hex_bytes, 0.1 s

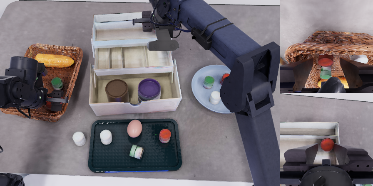R 58 550 634, -5 79 61, 100 0 8, 39. L -287 667 412, 4 90 43, -100 0 10, 55. Camera 715, 0 83 56, 100 0 0

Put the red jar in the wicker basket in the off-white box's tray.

8128027C38008008009438027FB7FE7FF8077FEC8F
